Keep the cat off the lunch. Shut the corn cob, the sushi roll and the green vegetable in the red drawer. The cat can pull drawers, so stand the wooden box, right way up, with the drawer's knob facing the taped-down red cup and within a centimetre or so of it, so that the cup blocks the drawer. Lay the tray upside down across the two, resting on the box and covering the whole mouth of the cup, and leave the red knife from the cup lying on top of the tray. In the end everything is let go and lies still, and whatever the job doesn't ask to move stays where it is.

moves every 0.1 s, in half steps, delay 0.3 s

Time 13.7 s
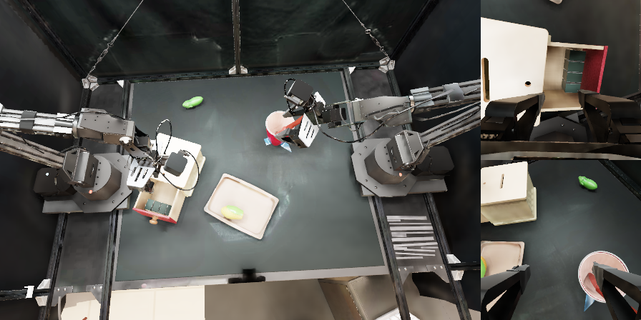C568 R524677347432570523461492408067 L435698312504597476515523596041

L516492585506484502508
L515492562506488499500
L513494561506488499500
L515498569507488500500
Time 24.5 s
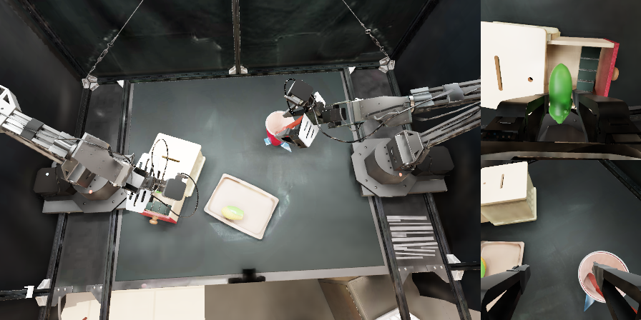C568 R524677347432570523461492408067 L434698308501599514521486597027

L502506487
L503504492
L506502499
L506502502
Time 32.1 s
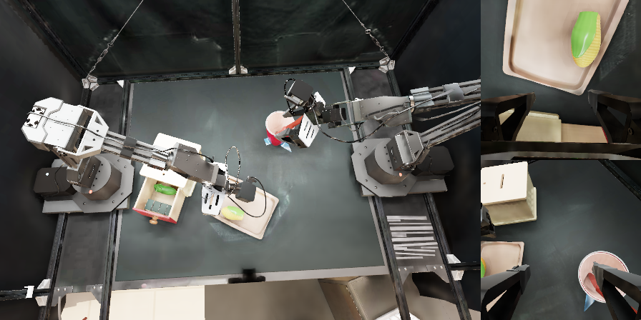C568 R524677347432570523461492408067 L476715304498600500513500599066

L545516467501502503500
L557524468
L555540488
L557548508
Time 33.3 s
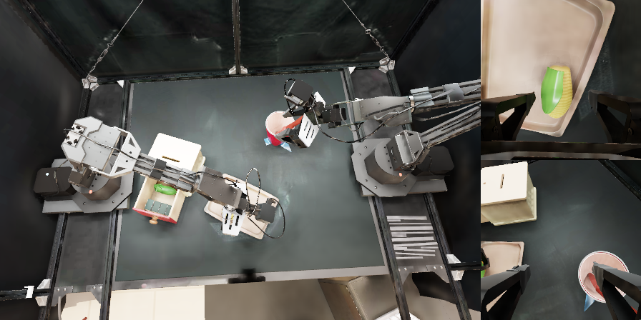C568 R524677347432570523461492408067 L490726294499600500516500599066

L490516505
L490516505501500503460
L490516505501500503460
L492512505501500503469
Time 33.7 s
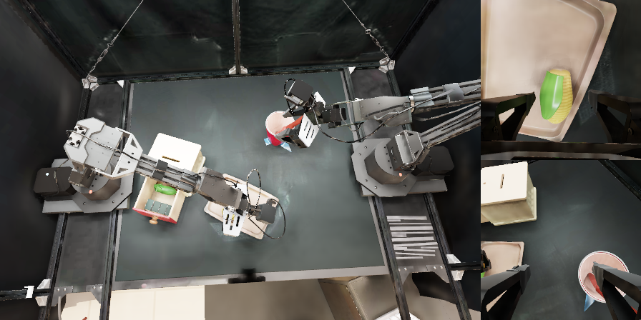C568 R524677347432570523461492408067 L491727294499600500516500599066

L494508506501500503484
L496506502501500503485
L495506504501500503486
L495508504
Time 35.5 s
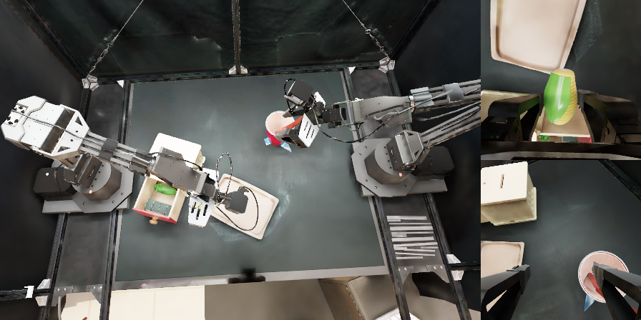C568 R524677347432570523461492408067 L469703297497600500519500598037

L421486511
L420492513500502500490
L424494510
L448498507
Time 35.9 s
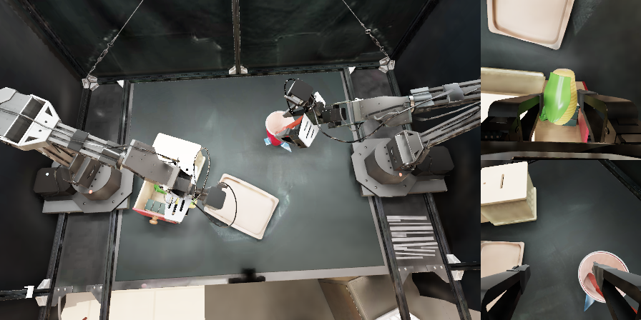C568 R524677347432570523461492408067 L456699299497600500520500598037

L456502505500502500490
L460506507
L463506505
L469506504
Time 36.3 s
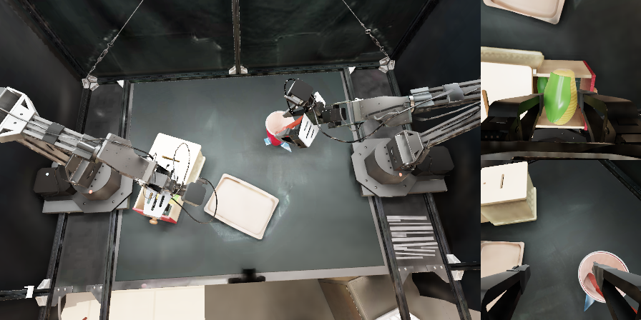C568 R524677347432570523461492408067 L445698301498600500521500598037

L475504502502502501490
L477504502
L480506501
L480506501
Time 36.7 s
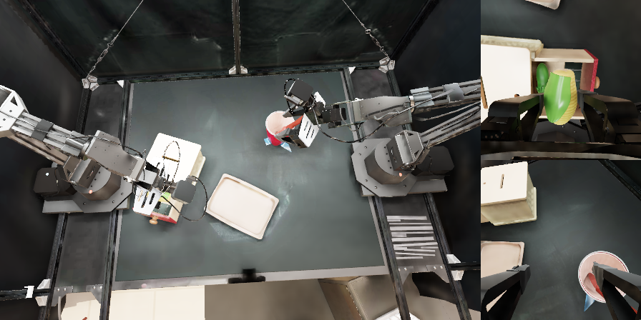C568 R524677347432570523461492408067 L439698303498600500522500598037

L480506501
L483506501
L490504501
L496504499
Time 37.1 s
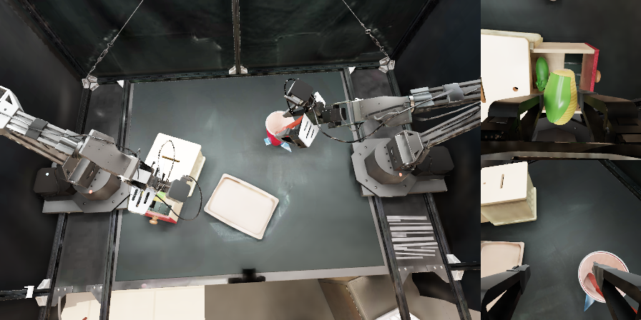C568 R524677347432570523461492408067 L436698303498600500522500597037

L496504499
L496506499
L497504498
L498504499
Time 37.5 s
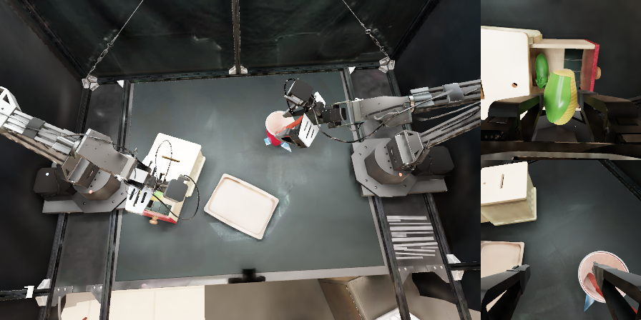C568 R524677347432570523461492408067 L434698304498600500522500597037

hold
hold
hold
hold
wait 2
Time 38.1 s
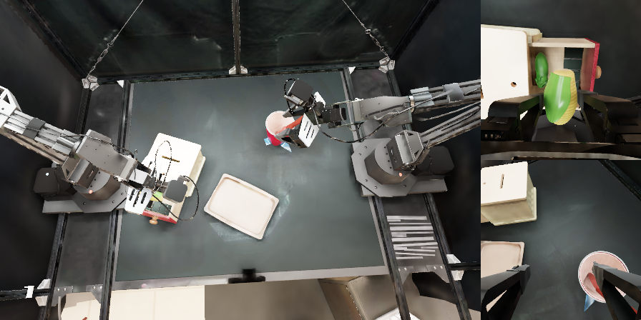C568 R524677347432570523461492408067 L434699303498600501523500597037

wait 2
R477516492499498497500 L502524501
R453532484502496494500 L502550501
R440536478502496494500 L499560502
R434536474501496496500 L501552503
R429536473501496496500 L501544503
R433534475501496496500 L501538503498502499490
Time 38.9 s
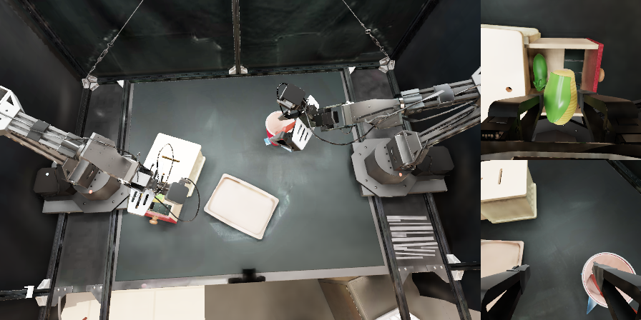C568 R520681346434572523461493408067 L434704303497600501523500597037

R433534475501496496500 L501528503
R431536474501496496500 L501522503
R434532474501496496500 L501518503
R433532471501494496500 L499512504
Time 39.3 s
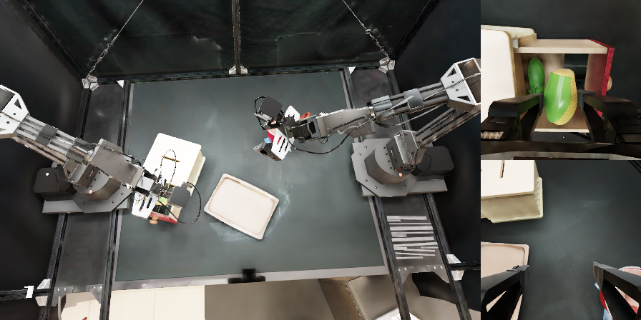C568 R509689342437574522462495408067 L433712303498600501524500597037

R430532471 L501504506
R434532474499496497500 L499502504
R434530474499496497500
R432530472501496496500
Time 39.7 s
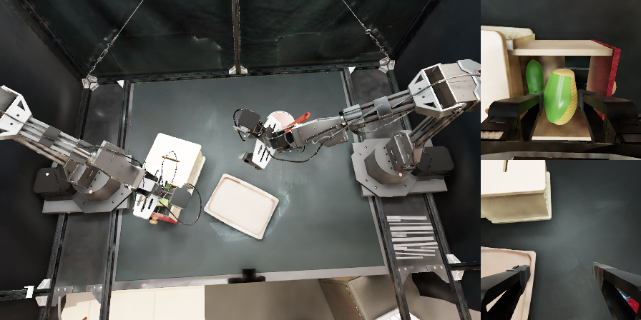C568 R498697338440577521464497407067 L433714303498600501524500597037

R435530472501494496500
R435530472501496496500 L501500503500498500514
R433530471499496497500 L500500500500498500509
R438528471499496497500 L500500500500500500505
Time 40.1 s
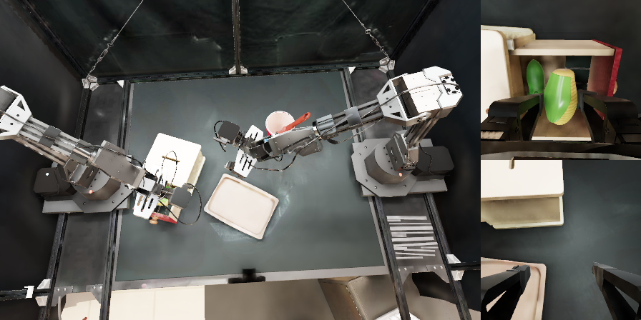C568 R486705335443580520465499406067 L433714304498600501524500597037

R436526470501496498500
R431526470501496496500
R434524469
R460506477 L500468500
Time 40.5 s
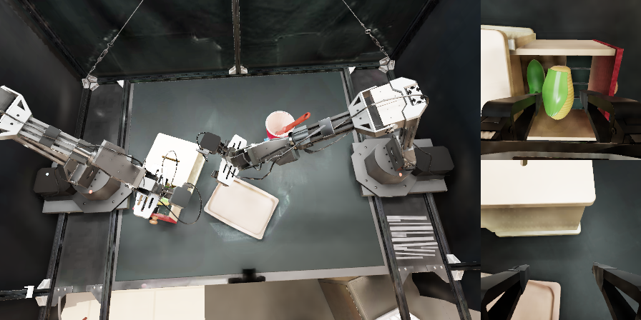C568 R476714331446582519467501406067 L433714304498600501524500597046

R481490485 L500440500
R490478489 L506418499
R492476490 L505412489501500498500
R494478491 L503412481502502497500
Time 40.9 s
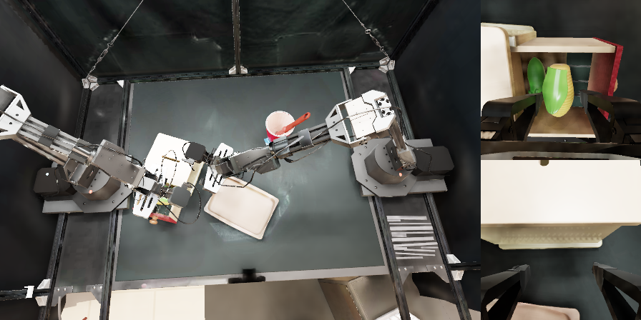C568 R467721328449584519468502405067 L433712304497600501524500597046

R494478491 L502418475502504497500
R495480492 L495442453509506494500
R496482495 L489464433514506493500
R497484498 L486478426514508493500
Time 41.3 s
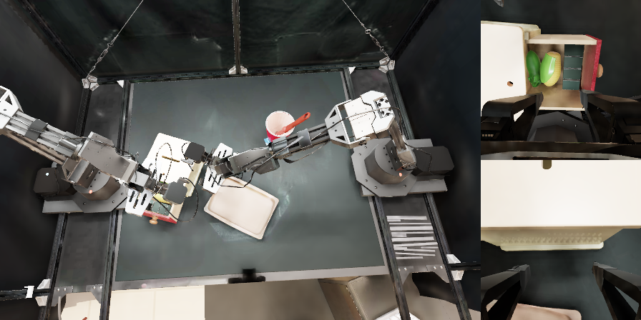C568 R467720328448583519468502405067 L433699303496600502523499597046

R497484501 L489508436513508494462
R497484501 L492534442510506495462
R497490501 L493548448509506494476
R500494500 L491560456509506494495
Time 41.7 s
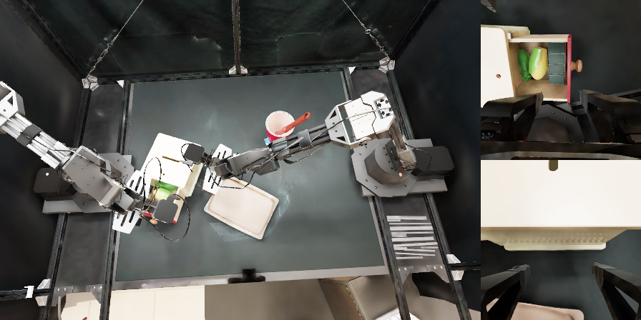C568 R467720327448583519469502405067 L430694293499599510526490596039

L491568463509504497500
L492568468509504497500
L494546480507504497500
L494538487
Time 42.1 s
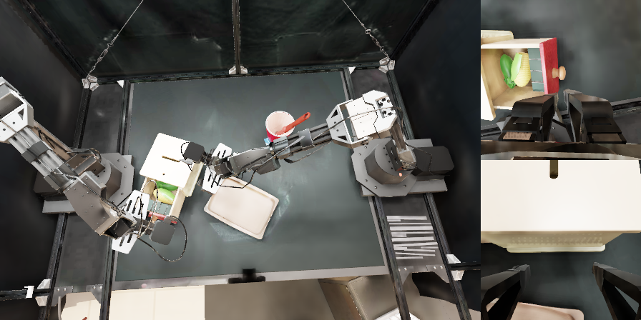C568 R466718327447583519469501405067 L429703284502599516527484595006

L497536491
L497534491
L497530491504502498500
L497524491
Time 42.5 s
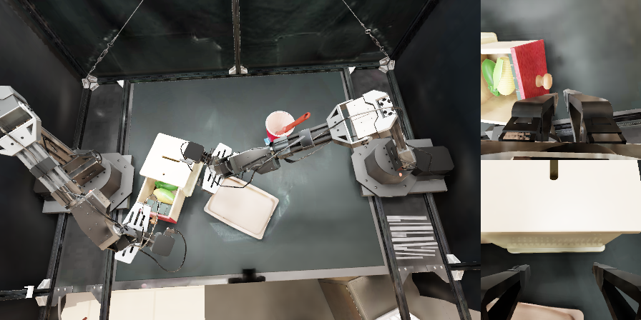C568 R466718327447583519468501405067 L428712281503598519529481594006

L497520493
L498516496
L498514496
L496514495
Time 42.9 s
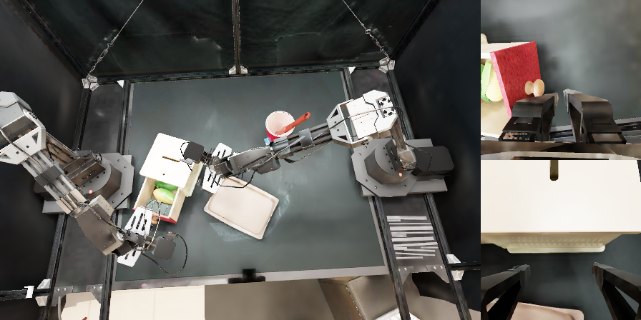C568 R466718327447583519469501405067 L427717280504598521529479593006

L496514495
L497508498
L498502499
hold
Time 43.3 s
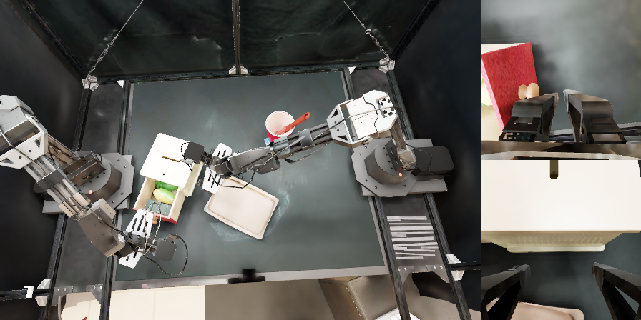C568 R466718327447583519469501405067 L427720279504598521529479593006

hold
hold
hold
hold
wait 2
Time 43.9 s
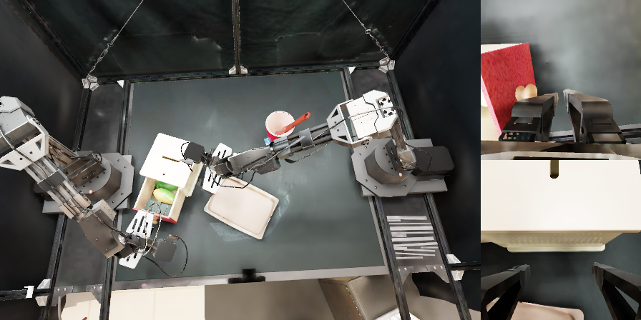C568 R466718327447583519469501405067 L427721279504598521529479593006

hold
L509500527
L518500557
L529498573
L531496580
L530496582
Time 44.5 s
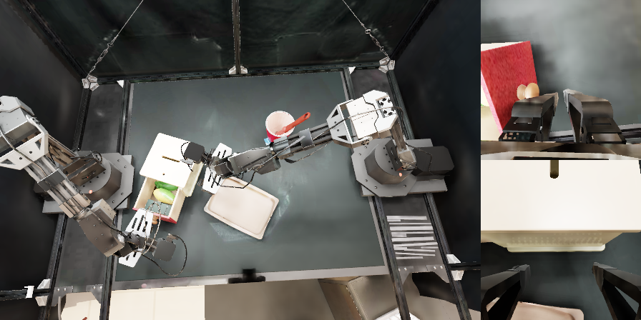C568 R466718327447583519469501405067 L427721281504598522530478593006

L530498582
L527498580
L525498578
L522498565501500498500
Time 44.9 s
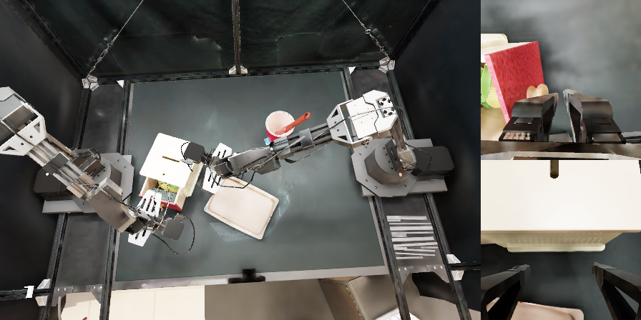C568 R466718327447583519469501405067 L431721294504598521530479593006

L518498553
L513500539
L506500523
L504500512
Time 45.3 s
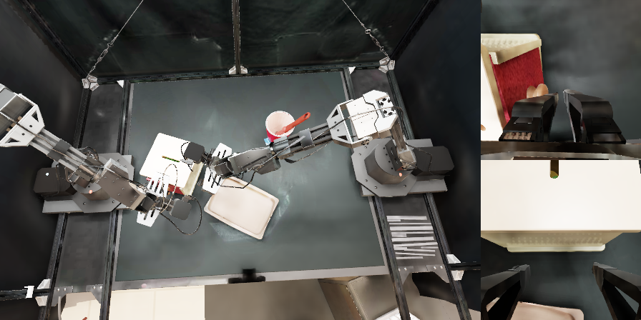C568 R466718327447583519469501405067 L435721306504598521530479593006

L503498507
L503500507
L503500507
L503498507
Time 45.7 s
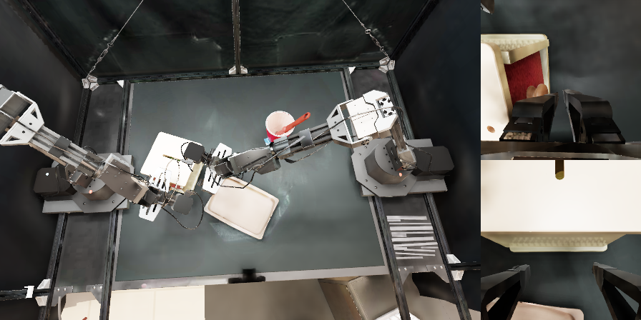C568 R466718327447583519469501405067 L436721309504598521531479593005

L503500507
L502500504
hold
hold
hold
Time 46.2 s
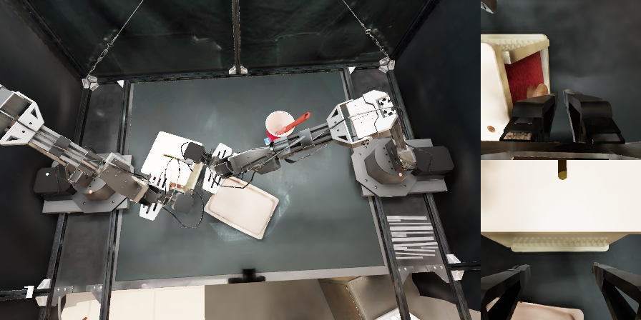C568 R466718327447583519469501405067 L436721310504598521530479593005

L481480471492498502540
L463460443484498502540
L448426452473498504540
L443402470462498507530
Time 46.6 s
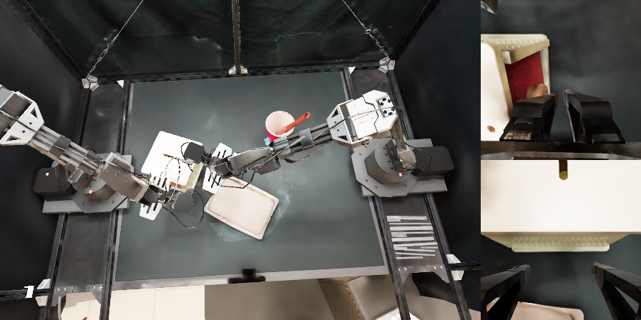C568 R466718327447583519469501405067 L436721310504598520530480593011

L448394507455494507517
L456396527452490504506
L469418544458488502500
L482438550466488497500
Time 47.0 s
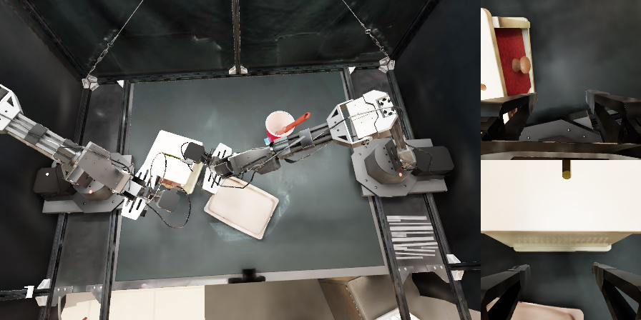C568 R466718327447583519469501405067 L427708305500600504530496595063

L490450556470490495500
L499464535479494496500
L500480540481492492500
L502490549480494490500
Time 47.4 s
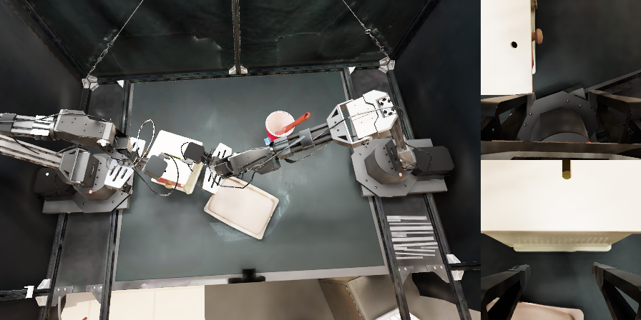C568 R466718327447583519469501405067 L421696314499598481524518595066

L500494569479486489500
L503494547483490494500
L503508543482494488500
L505520547481498481500
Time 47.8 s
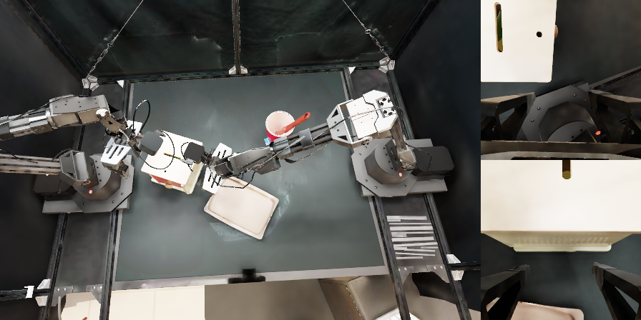C568 R466718327447583519469501405067 L419693324505596471520528594066

L502532563480490480500
L503524540483492486500
L506536528484496480500
L510550521484500473500
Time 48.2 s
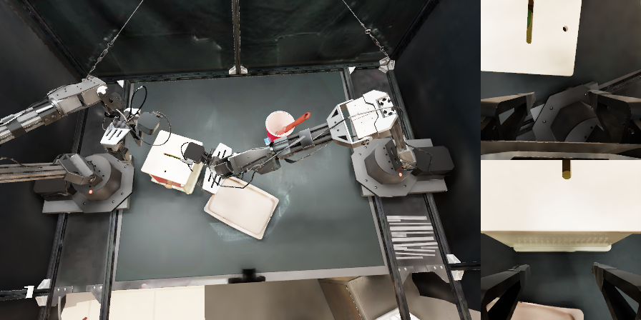C568 R466718327447583519469501405067 L418695334514592463518535592066

L510556528485496471500
L509534515490496482500
L516530498493500486500
L520532487493504486500
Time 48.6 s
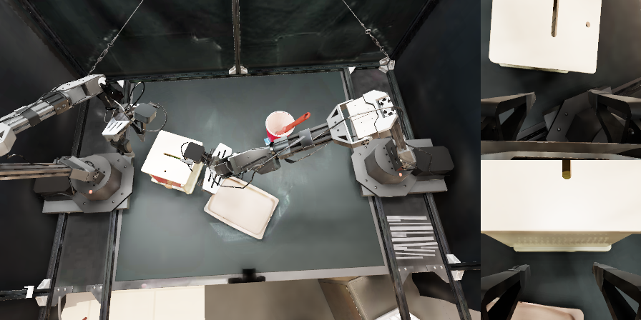C568 R466718327447583519469501405067 L418703341526586456521539590066

L520534487494502484500
L518528490493500486500
L517522492493500488500
L515518491495500490500
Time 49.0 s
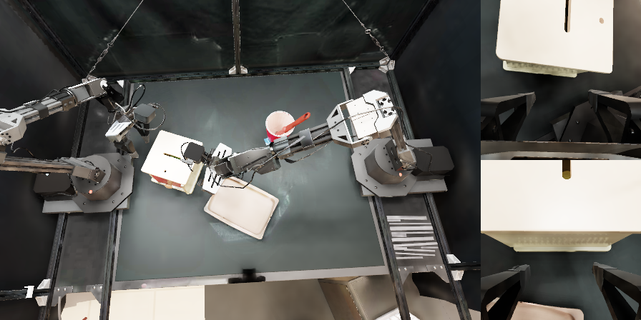C568 R466718327447583519469501405067 L418709342533582454524540589066

L514516490497502491500
L514514490497502491500
L514514490494500491500
L513512492494500491500
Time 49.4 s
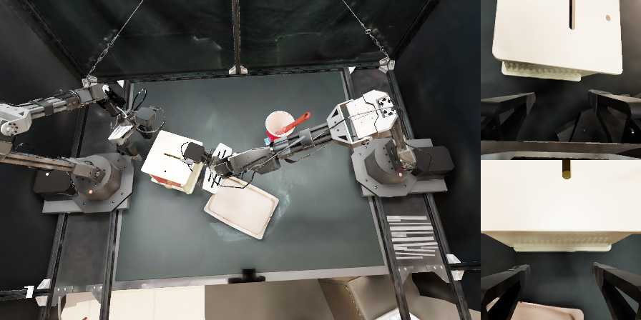C568 R466718327447583519469501405067 L420714342538580453526539588066

L512508493494500494500
L510502492495500497500
L510498492
L511498490
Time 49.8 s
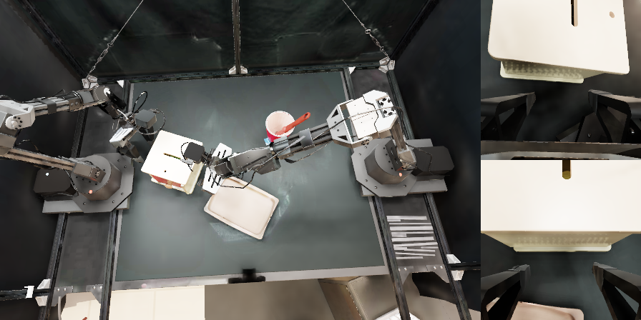C568 R466718327447583519469501405067 L420716342540578453528539588066

L511498490
L510498492
L507498493
L504498493
L503500495
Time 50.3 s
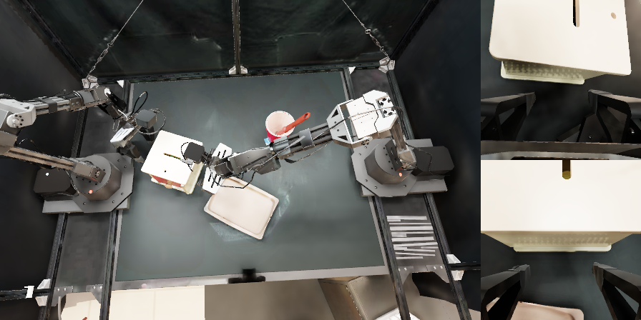C568 R466718327447583519469501405067 L421716342541578452527539588066

hold
hold
hold
hold
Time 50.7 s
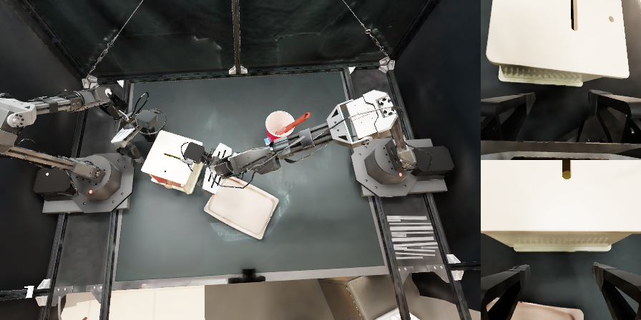C568 R466718327447583519469501405067 L422716341541577451528540587066

hold
R486500515 L516500501
R471502529 L533500497501502498500
R469502533 L532498499
R478510531 L526496505
R484510525501506498500 L519496508
R486506522 L517494506501498498500
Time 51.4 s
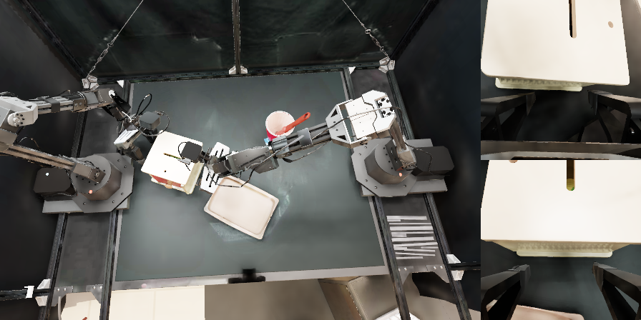C568 R464716328446582518470501405067 L424717339541576450530541586066

R486504522500504500500 L520492506
R488504526 L523490505501496496500
R485504531501504503500 L520490506501496496500
R482502538502506504500 L522490507501496496500
